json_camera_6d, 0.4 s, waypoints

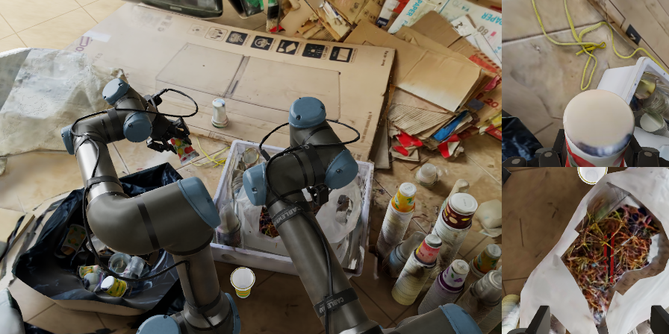R 139 66 1240, 6 58 81, -52 -67 52, 88. L -219 -67 1537, 48 43 76, 83 -50 -24, 51. Camera 1419, 0 -61 -79
{"right": {"position": [0.139, 0.066, 1.240], "rotation": [-0.851, 0.453, -0.264, -0.521, -0.675, 0.523], "gripper": 0.088}, "left": {"position": [-0.219, -0.067, 1.537], "rotation": [-0.277, -0.750, 0.600, 0.830, -0.502, -0.243], "gripper": 0.051}}

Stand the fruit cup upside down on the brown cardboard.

{"right": {"position": [0.139, 0.066, 1.240], "rotation": [-0.851, 0.454, -0.263, -0.521, -0.675, 0.522], "gripper": 0.087}, "left": {"position": [-0.125, -0.155, 1.626], "rotation": [0.043, -0.970, 0.240, 0.879, -0.077, -0.470], "gripper": 0.051}}
